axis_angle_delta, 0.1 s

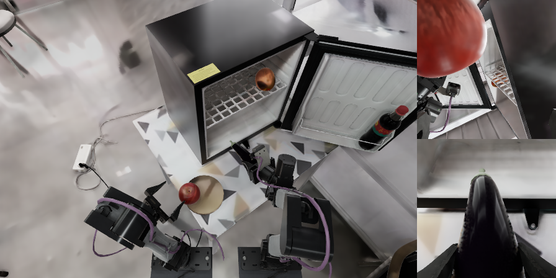R 338 -100 108, 74 52 -42, 56 -83 -3, 44. L 197 184 129, 77 -63 -15, 64 70 32, 89. Camera -94 37 962, 53 2 -85, 0 -100 -2

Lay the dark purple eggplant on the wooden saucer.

right position: -5.7 2.4 3.5; rotation: 0.00 -0.54 0.84 25.4; gripper: 3.9
left rotation: 0.63 -0.64 0.44 0.1; gripper: 9.0
